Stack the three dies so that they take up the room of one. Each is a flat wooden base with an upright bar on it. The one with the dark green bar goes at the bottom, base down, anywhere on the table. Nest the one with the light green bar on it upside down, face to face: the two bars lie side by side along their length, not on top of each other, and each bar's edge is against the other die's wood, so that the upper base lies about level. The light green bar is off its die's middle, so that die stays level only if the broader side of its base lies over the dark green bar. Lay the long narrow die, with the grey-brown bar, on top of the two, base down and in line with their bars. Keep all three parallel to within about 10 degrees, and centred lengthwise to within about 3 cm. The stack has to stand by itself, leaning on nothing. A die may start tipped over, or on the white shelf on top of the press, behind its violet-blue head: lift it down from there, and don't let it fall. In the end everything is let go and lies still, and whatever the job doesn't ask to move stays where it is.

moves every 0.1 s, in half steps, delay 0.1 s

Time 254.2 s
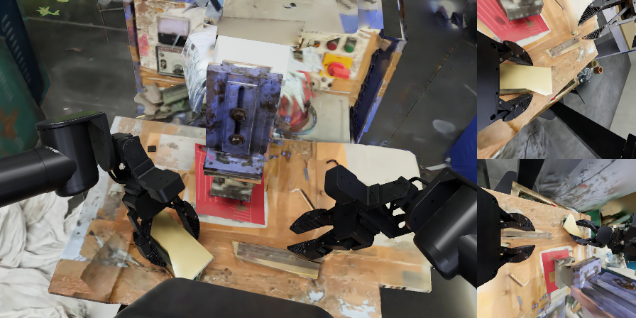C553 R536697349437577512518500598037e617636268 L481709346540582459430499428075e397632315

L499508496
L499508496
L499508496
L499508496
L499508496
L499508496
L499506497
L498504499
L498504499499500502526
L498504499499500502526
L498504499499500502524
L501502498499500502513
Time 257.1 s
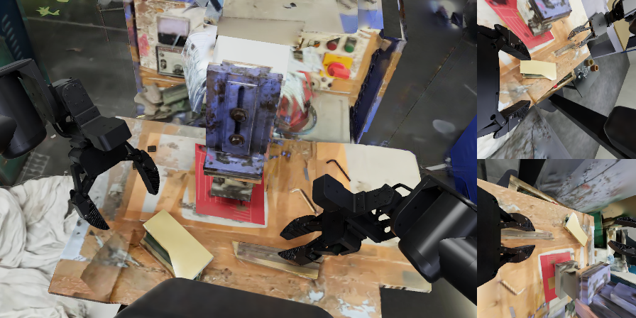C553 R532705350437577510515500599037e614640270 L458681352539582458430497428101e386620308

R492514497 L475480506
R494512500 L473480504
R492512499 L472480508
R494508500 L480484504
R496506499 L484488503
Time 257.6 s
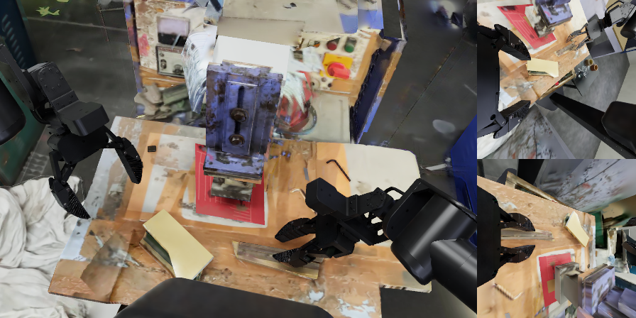C553 R530708350437577509515500599037e613641271 L453676353540582459430497428101e384618306

R498506499 L487490502
R498508499 L487492502
R498506499 L489492503
R498506499 L489492503
R497506501 L489492501
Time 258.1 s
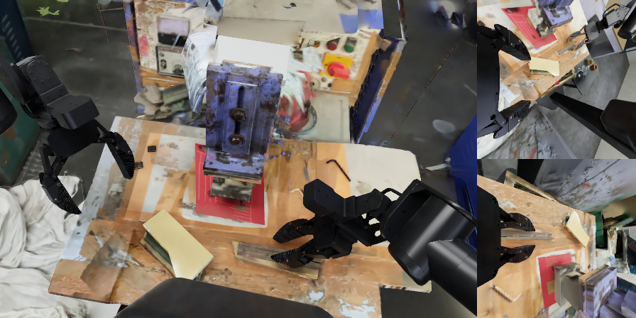C553 R530708350437577509515500599037e612642272 L450674354540582459430498428101e383617306

R498506499 L491494501e498484499
R498504499500500500463 L496498501e499486502
R499502497500500500463 L496502501
R501502498500500500473
R501502498500500500492
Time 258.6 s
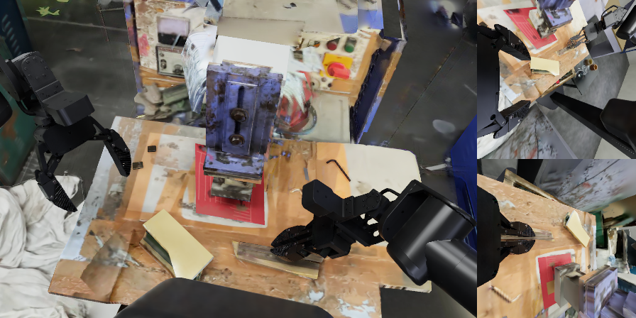C553 R529709350437577509515500599006e612642272 L449673354540582459430498428101e383616306

R501502498500500500494
R501502498500500500494
R501502498500500500494
hold
hold
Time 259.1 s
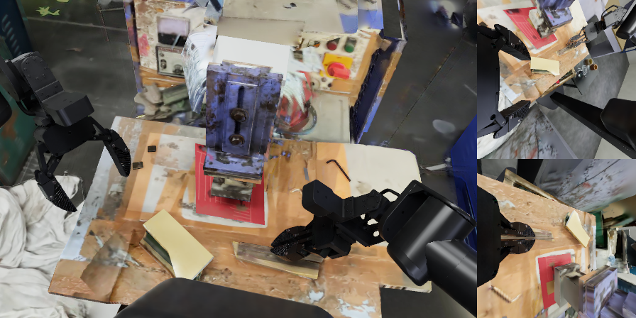C553 R529709350437577510515500599006e612642272 L449673354540582459430498428101e383616306

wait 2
R498468499
R496434499
R473412504502514501494
R451414507504528501494
R434428495504530501494
R430440495504532501494
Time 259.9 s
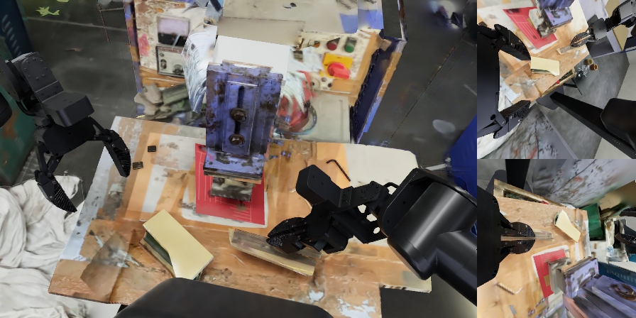C553 R523695349440578520533501594006e610642274 L449673354540582459430498428101e383616306

R428446495503534503494
R428444495503534503494
R428442495503534503494
R425440496503534505494
R454458504503524505494e438524534
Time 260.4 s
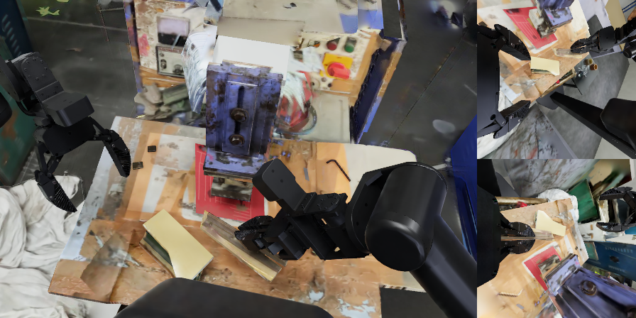C553 R508685347449578537558500581006e596654282 L449673354540582459430498428101e383616306

R473472504501514503494e463512521
R486482504
R496490505
R499492504
R499492504
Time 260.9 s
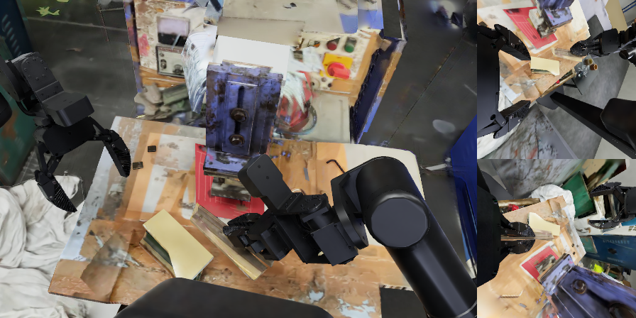C553 R505683347451577539563501578006e590657285 L449673354540582459430498428101e383616306

R499492504
R499492504
R499492504
R499492504
R499492504
R499492504
R497494503
R497496501
hold
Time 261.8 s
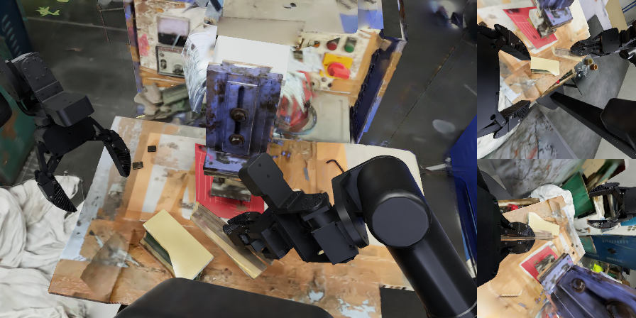C553 R504682347450577540563500578006e589657285 L449673354540582459430498428101e383616306

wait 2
R471508505
R444518511
R448518504e487490521
R449518506500498500494e493482521
R446524511
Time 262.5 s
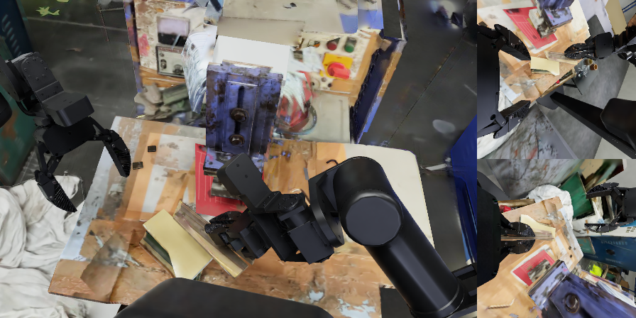C553 R495685349450576541563500577006e584656289 L449673354540582459430498428101e383616306

R451520502
R451520502498496499494e484486522
R450520511e487478525
R453520508
R466524506
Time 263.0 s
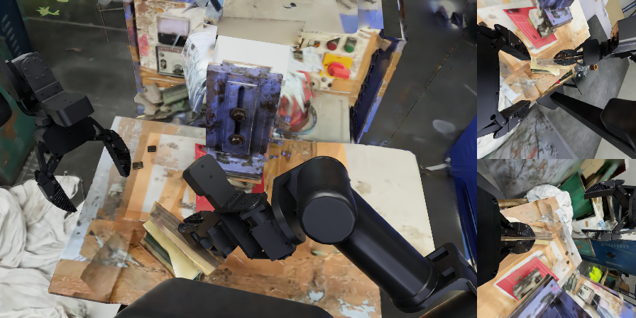C553 R482690351449577539562500579006e580654293 L449673354540582459430498428101e383616306

R477526505e499490508
R483526501e508486507
R491520501
R497518501
R497516501
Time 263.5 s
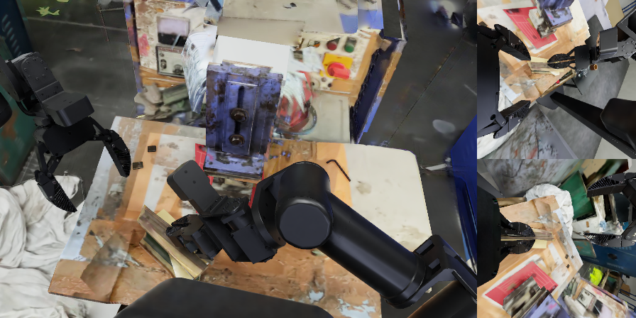C553 R478694352450577539562500579006e579652295 L449673354540582459430498428101e383616306

R501516498
R503514499e511494499
R503514499e511494499
R500514500
R500514500
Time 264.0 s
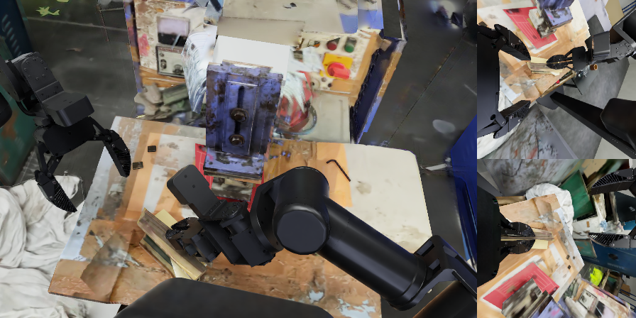C553 R478697352450577539561500579006e580652295 L449673354540582459430498428101e383616306

R500508500
R501504498
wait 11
R502502501500498500523
R502502501500498500523
R502500501502500501520
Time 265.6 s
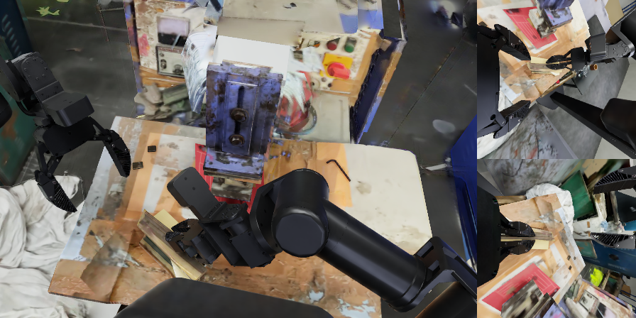C553 R478699352449577539561500579021e580652295 L449673354540582459430498428101e383616306

R499498502502500501508
hold
hold
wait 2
R506464496
R515432488
